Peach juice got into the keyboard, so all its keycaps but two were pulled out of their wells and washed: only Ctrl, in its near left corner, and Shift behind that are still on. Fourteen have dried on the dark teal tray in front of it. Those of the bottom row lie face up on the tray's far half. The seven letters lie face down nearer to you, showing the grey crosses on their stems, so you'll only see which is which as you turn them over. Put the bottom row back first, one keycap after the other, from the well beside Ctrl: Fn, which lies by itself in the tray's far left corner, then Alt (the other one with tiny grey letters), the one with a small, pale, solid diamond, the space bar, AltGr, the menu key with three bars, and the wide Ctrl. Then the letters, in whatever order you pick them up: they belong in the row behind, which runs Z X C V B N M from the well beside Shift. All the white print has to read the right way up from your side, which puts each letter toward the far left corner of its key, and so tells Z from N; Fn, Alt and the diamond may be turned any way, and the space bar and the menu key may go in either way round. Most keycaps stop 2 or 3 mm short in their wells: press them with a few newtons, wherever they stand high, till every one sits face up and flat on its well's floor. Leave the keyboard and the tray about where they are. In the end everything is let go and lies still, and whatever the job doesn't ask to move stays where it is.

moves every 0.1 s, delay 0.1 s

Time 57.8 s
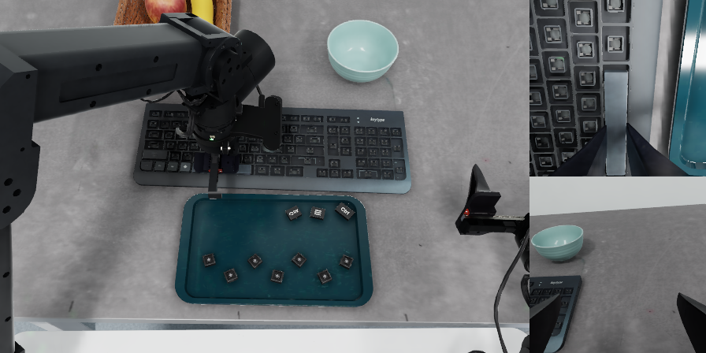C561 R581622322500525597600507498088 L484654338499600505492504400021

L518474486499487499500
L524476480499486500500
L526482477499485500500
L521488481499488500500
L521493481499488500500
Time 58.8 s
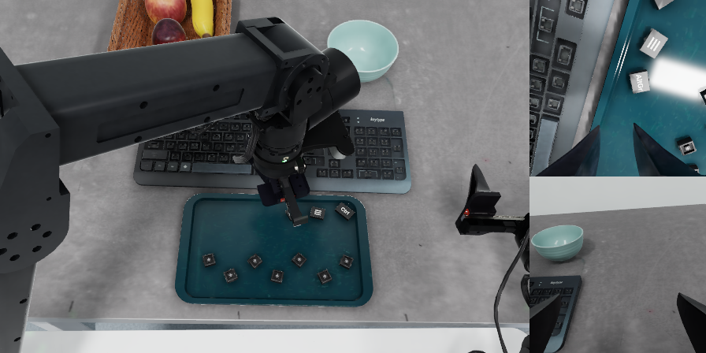C561 R581622322500525597600507498088 L505645321498600501525501403022

L510501493500493500500
L509501495500494500500
L506500497501496500500
L504501498501495500500
L504503499500493500500
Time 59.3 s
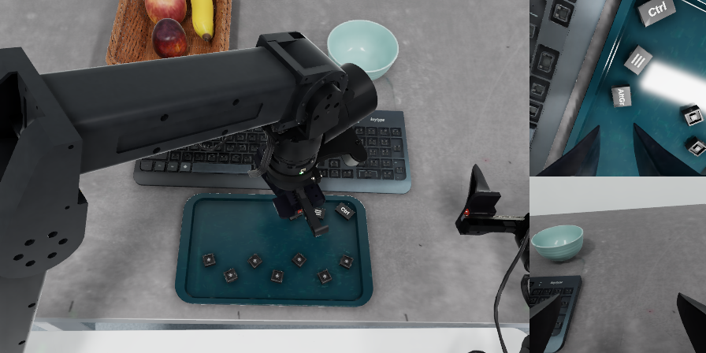C561 R581622322500525597600507498088 L509646319499600500533500406022

L504505499500492499500
L504505499500492499500
L504502499501495499500
L502500500
hold
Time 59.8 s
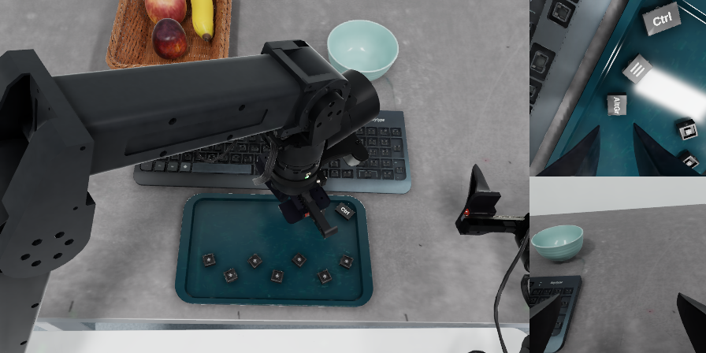C561 R581622322500525597600507498088 L510649318499600499541499409022

hold
hold
hold
hold
L500504501
L500509501
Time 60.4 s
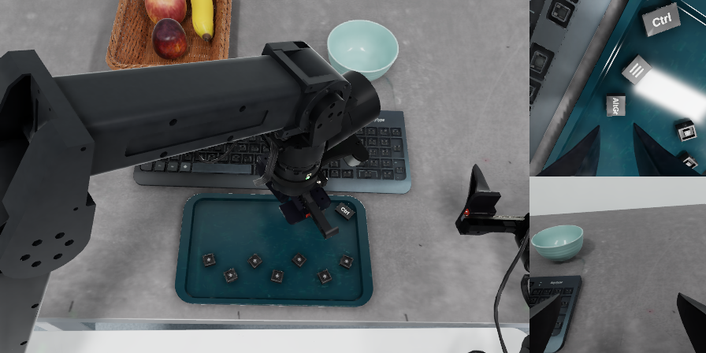C561 R581622322500525597600507498088 L510649318500600499541500409022

L500510501500499501500
L501510501
L500509501
L500506501
L500506501
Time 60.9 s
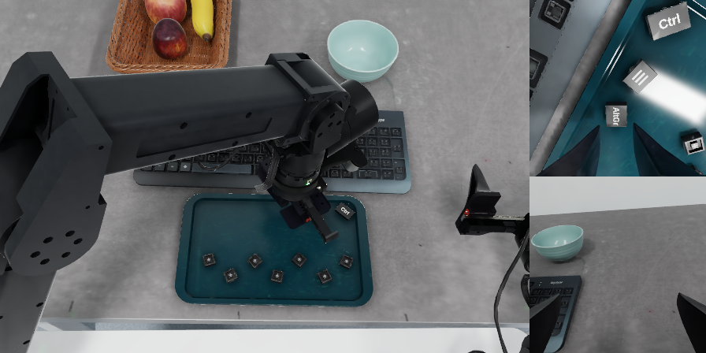C561 R581622322500525597600507498088 L510653318499600499542500409022

L500507501
L500507500
L499504500
hold
hold
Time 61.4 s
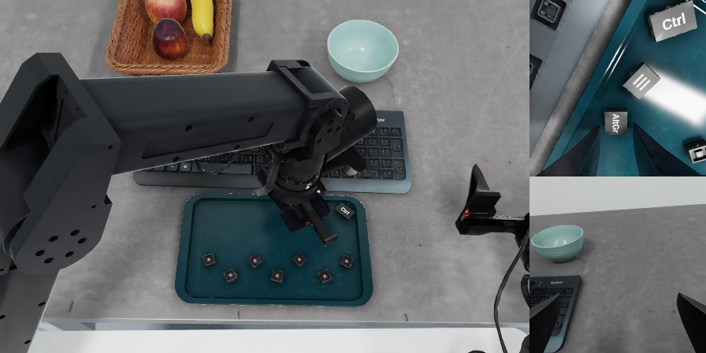C561 R581622322500525597600507498088 L510655318499600499542500409022

hold
L500501501501500500494
L500501501501500500494
L500500500500500500489
L500499500500500500490
L500499500500500500492
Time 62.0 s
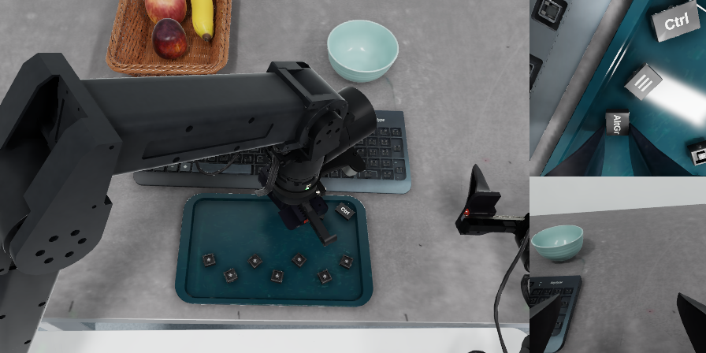C561 R581622322500525597600507498088 L510655318499600500542500409014

L500500500500500500495
L500499500500500500495
L500499500500500500504
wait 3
L500498500500497499500
L500497500501495499500
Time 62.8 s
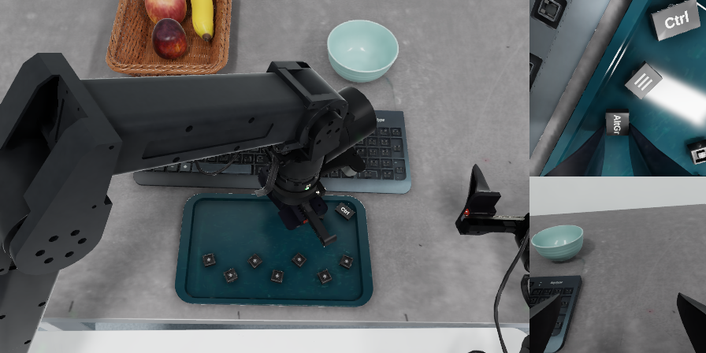C561 R581622322500525597600507498088 L510655318499600500544500410015

L500495501501488498500
L500494501502482498500
L499492502502478498500
L498492504502477497500
L498492505503477497500
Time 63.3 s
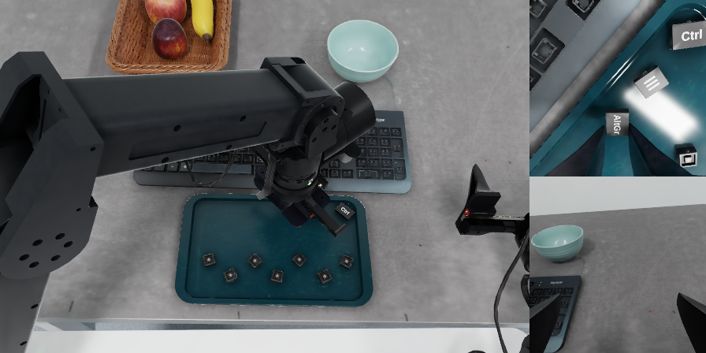C561 R581622322500525597600507498088 L511652318502600502565500424015

L498493506503477498500
L497493508503477498500
L496494509503477498500
L495494510503477497500
L495495509503477497500
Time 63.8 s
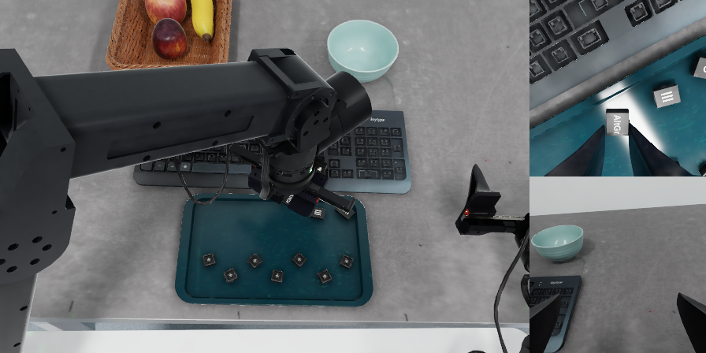C561 R581622322500525597600507498088 L510649321504600507589500454015

L495496510503477498500
L495496510503477498500
L495497511503477498500
L495497511504477497500
L495497511504477498500
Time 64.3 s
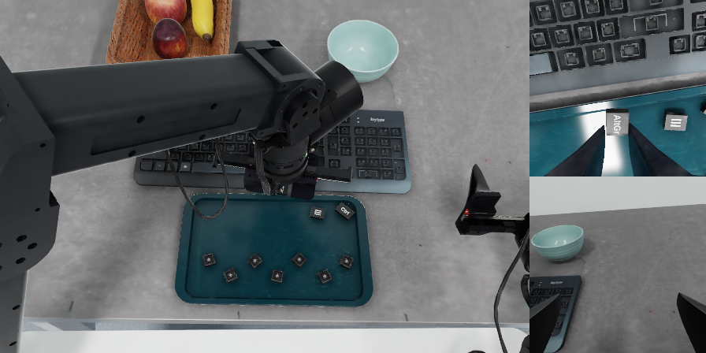C561 R581622322500525597600507498088 L509647325504599512599497487015

L495497511503477498500
L495498512503477498500
L495498513504477498500
L495498513504477498500
L495498512504477498500
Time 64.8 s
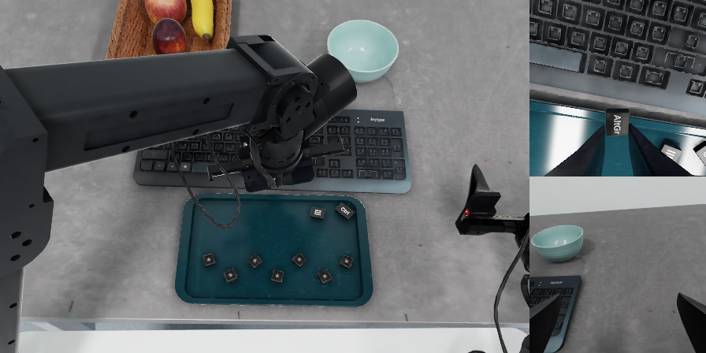C561 R581622322500525597600507498088 L508647329503599516598494519015

L494499512504477498500
L494500512504477498500
L494500513504476498500
L494501512503476498500
L494503512503477499500
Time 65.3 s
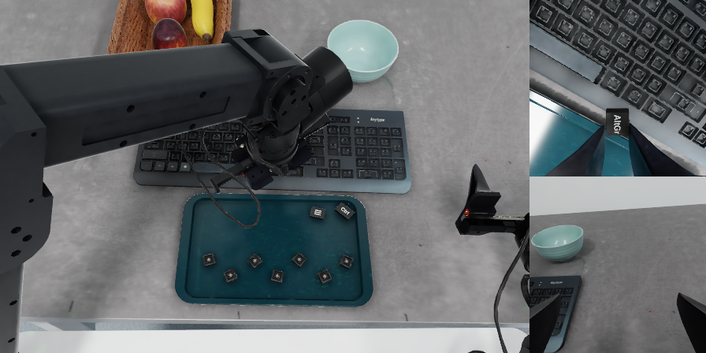C561 R581622322500525597600507498088 L506646335500598521583488555015

L494504512503477499500
L493504511503477499500
L493504510503477499500
L493505510503477499500
L493507509503477499500
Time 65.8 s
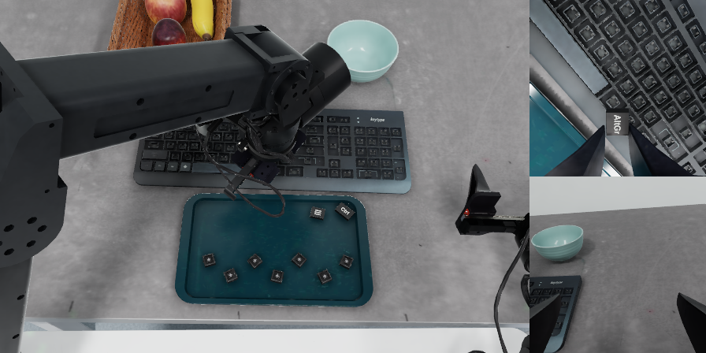C561 R581622322500525597600507498088 L505648339497597523562484577015

L494507508503478500500
L495508507503479500500
L496506505503484500500
L496506503502483500500
L497506503503481500500
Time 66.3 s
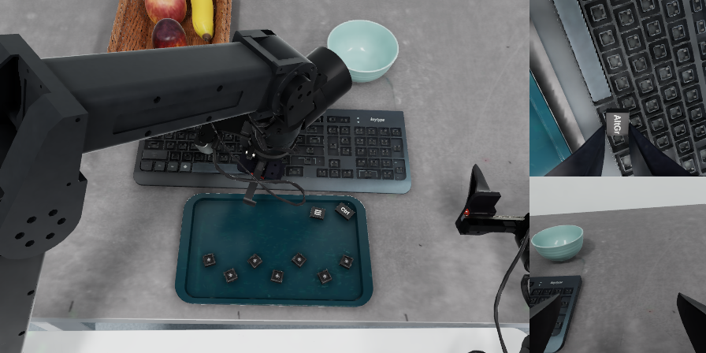C561 R581622322500525597600507498088 L504650342492597524532479592015

L497506501503478500500
L496505500502477500500
L496503500502485500500
L495502500501494501500
L496501501
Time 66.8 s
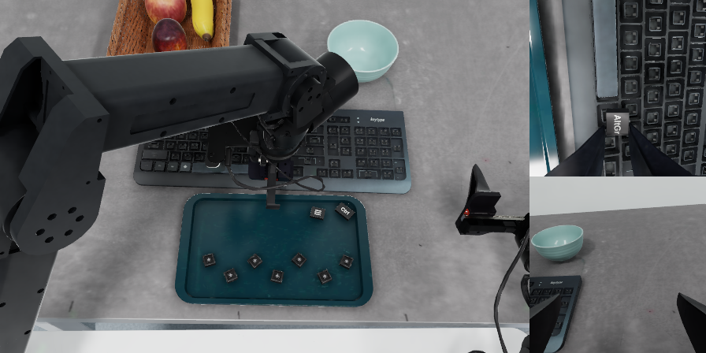C561 R581622322500525597600507498088 L503652342489596524510477597015

L496501500
L496501500
L496501500
L497501500
L498501500
hold
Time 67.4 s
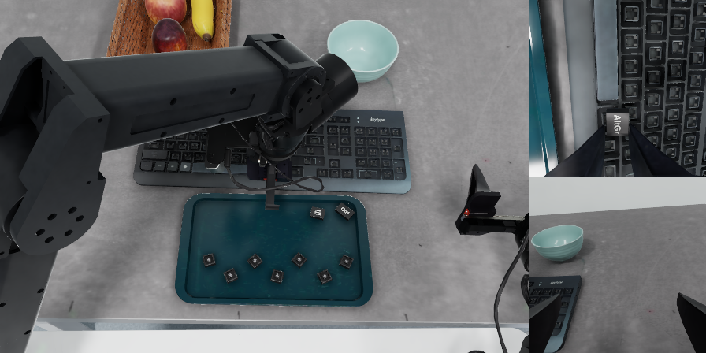C561 R581622322500525597600507498088 L503652342488596525511476597015

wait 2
L500504499
L501507498
L502506499500500501500
L502505499
L502503499
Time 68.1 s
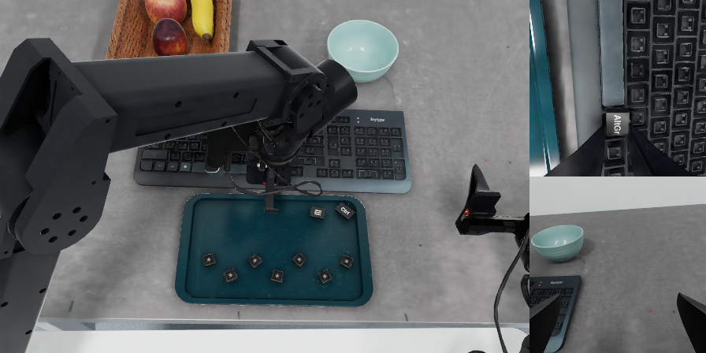C561 R581622322500525597600507498088 L502654342486596524511477597015

L502502498
L503502497
L505502498
L507502497
L506502498
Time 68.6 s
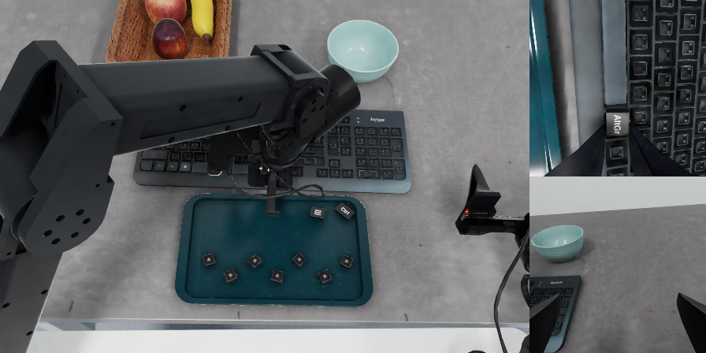C561 R581622322500525597600507498088 L503654341485596525511476596015

L505501498
L505501498
L505502498
L505502498
L504501498
L504501498
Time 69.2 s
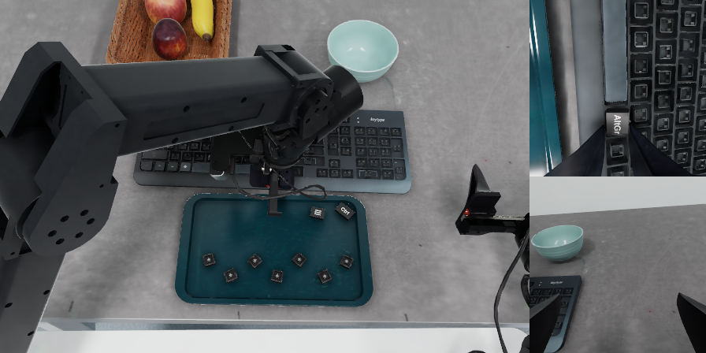C561 R581622322500525597600507498088 L503654341485596525511476596015

L504501498
L503501498
L502501499
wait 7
L502500499
L503500499
L503500499
hold
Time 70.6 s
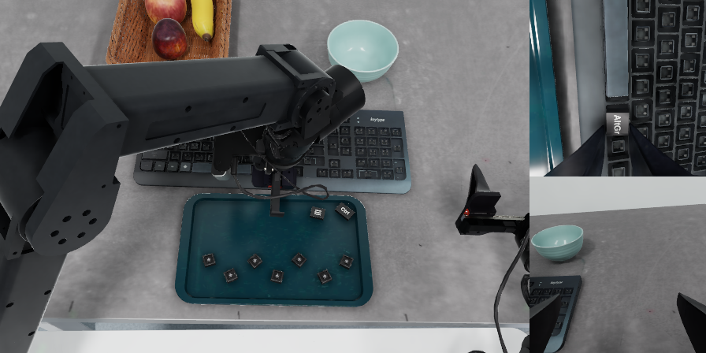C561 R581622322500525597600507498088 L504654341486596525511477597015

hold
hold
hold
L501500499500500499514
L501500499500500499505
hold
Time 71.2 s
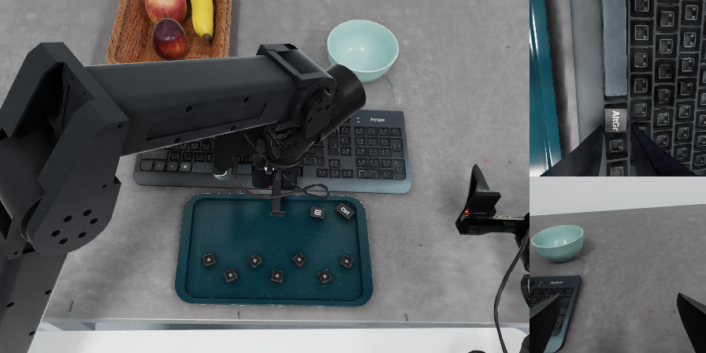C561 R581622322500525597600507498088 L505654341487596525511477597023

L497500499
L497500501
L497500501
L497499501
L495497501494500497500
L493495502489500492500
L492493502485501490500
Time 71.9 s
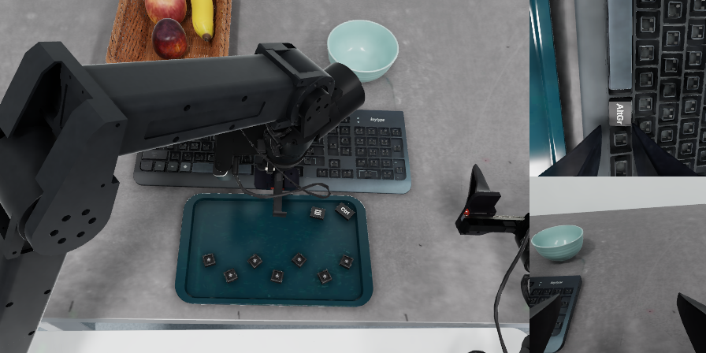C561 R581622322500525597600507498088 L506655340493598517509483598020

L490491502486502491500
L491492502492502496500
L492494502
L495495503502501502500
L495495503502501503500
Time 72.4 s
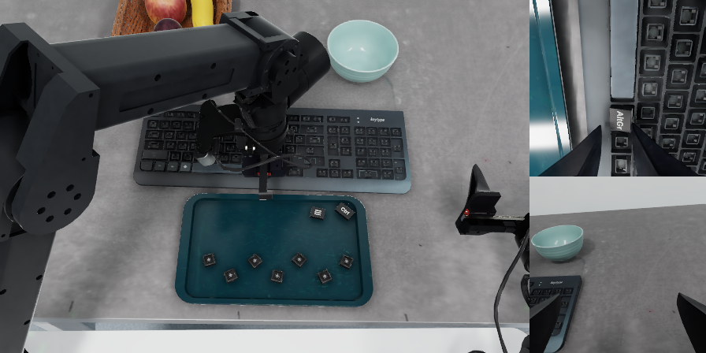C561 R581622322500525597600507498088 L505654340504600503509497600020

L495496503502501503500
L495496503502501503500
L495497504502500502500
L496497504
L498498503
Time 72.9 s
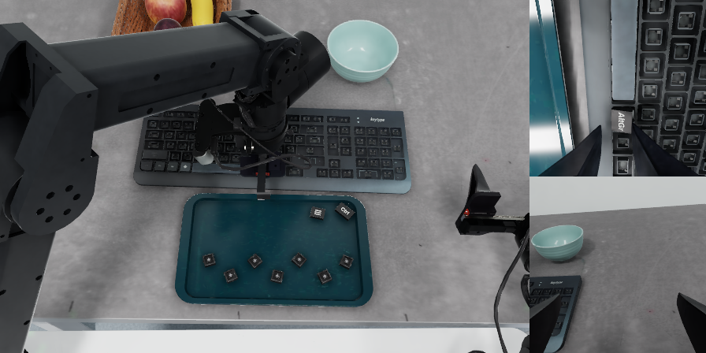C561 R581622322500525597600507498088 L504653340502600504510496599020

L499499502
hold
hold
L498501501501500500494
L497502502501500500494
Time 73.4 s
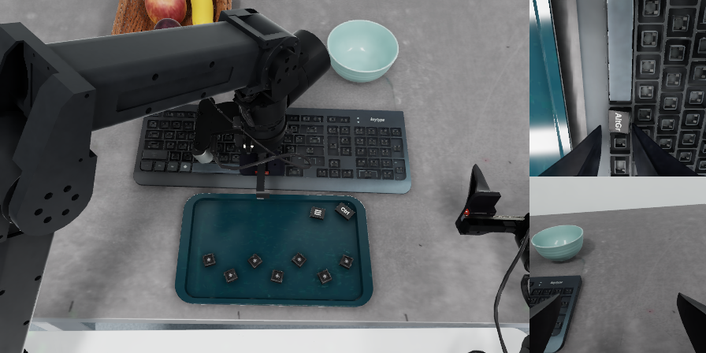C561 R581622322500525597600507498088 L503653340502600505510495599017

L497505501500500500490
L498507501500500500492
L499507500
L500508500
L500506500
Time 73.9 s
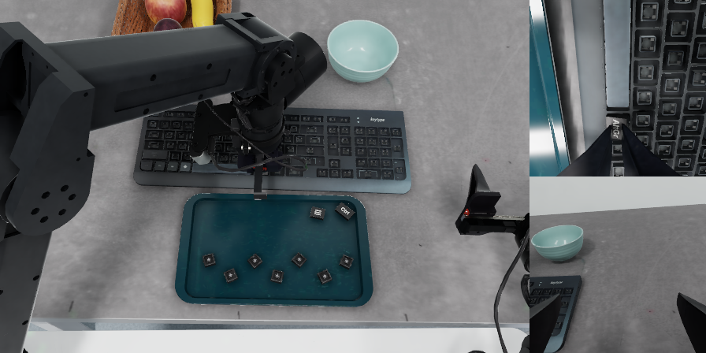C561 R581622322500525597600507498088 L503654340502600506510494599004

L500505500
L499505499
L499505499
L499505499
L499505499
L499505499
L499505499
L500506500
L499509500
L499510500
L500512500
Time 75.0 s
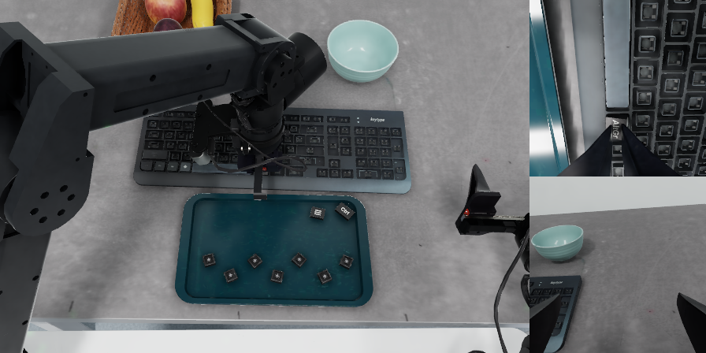C561 R581622322500525597600507498088 L503654341502600506510494599004

L500511500
L500511500
L500511500
L499509499
L499509499
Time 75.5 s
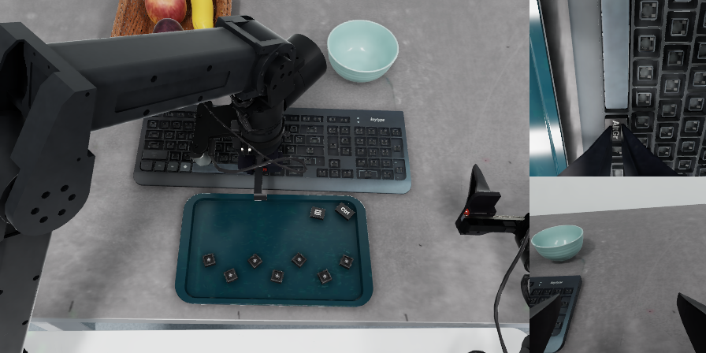C561 R581622322500525597600507498088 L503654341503600506510493599004

L499509499
L499509499
L499509499
L499501499499500501519
L499494499499500501519
L501487495498500501511
L503481491497501501500
L514476485498503500500
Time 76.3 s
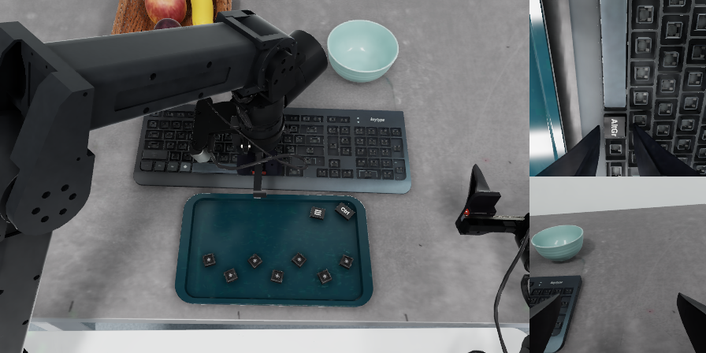C561 R581622322500525597600507498088 L503652341501600506511494599022

L524473477498505500500
L529480472497505499500
L528489471497504500500
L525496474497503501500
L515497484
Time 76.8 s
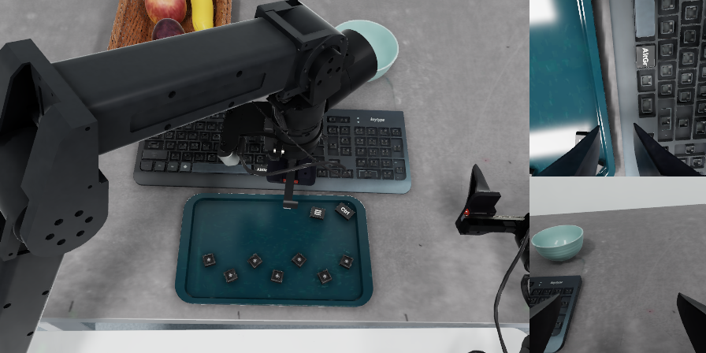C561 R581622322500525597600507498088 L516644330502600504519496598022

L513500487498501500500
L512503488
L514504486498501500500
L513503486498502500500
L510502490
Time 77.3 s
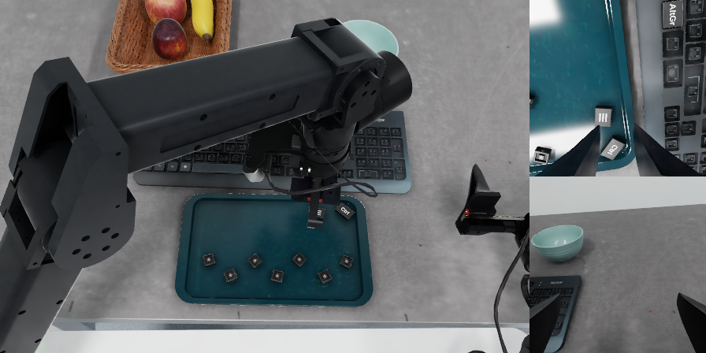C561 R581622322500525597600507498088 L522645324502600502523497597022

L505501494
L504502495498501500500
L504504495
L504506494498502500500
L504506494498503500500
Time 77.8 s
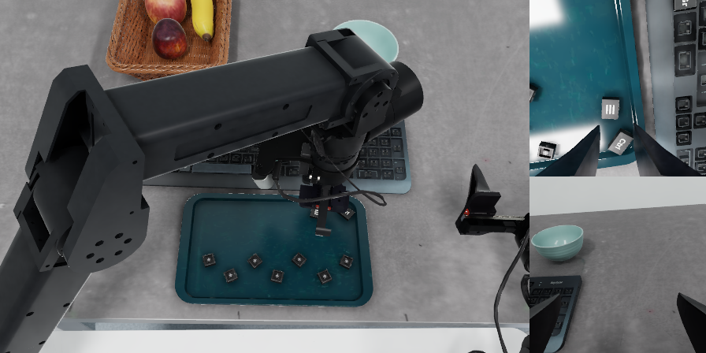C561 R581622322500525597600507498088 L524647323501600501525499597022

L504506495498503500500
L503504496
L502501497
L502499498
L502499498
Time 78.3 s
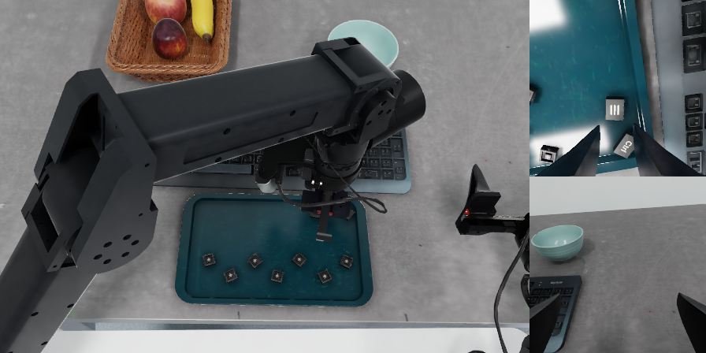C561 R581622322500525597600507498088 L525648322501600500527500596022

L502499498
L502499498
L501500498
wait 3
L500505500
L500509500500501500500
L500511500
L500510500500502500500
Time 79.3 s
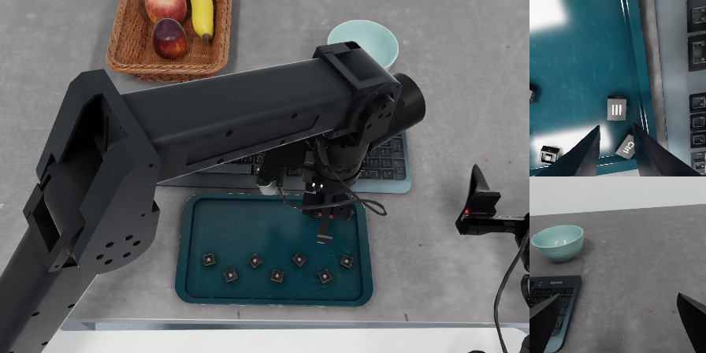C561 R581622322500525597600507498088 L525651321501600499527500596022

L501509500
L501507500
L500507500
L500508500
L500507500
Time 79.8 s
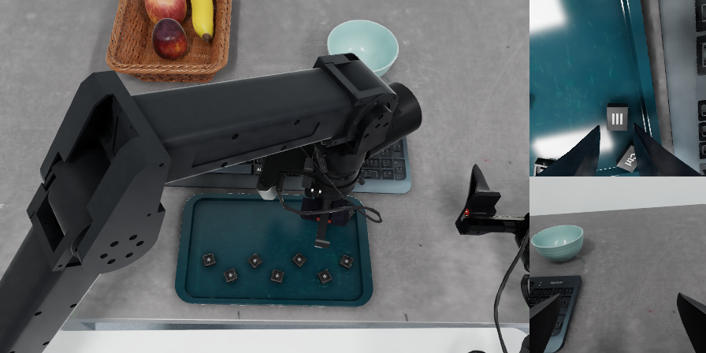C561 R581622322500525597600507498088 L525654321501600499529500596022

L501504500
L500501500
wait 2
L500501501500500500494
L500500501500500500494
L500500500500500500489
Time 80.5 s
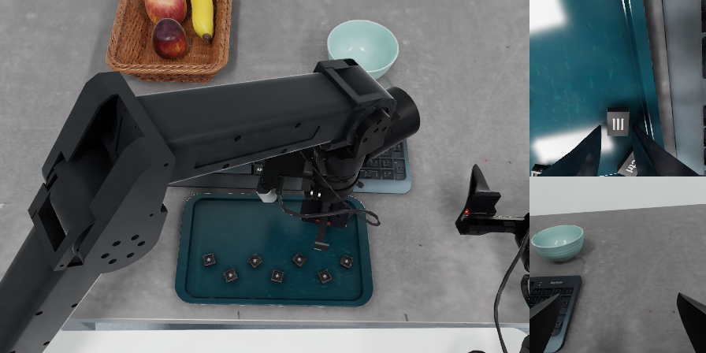C561 R581622322500525597600507498088 L525655321501600499529501596017

L500500500500500500490
L500500500500500500492
L500500500500500500495
L500500500500500500495
L500500500500500500504
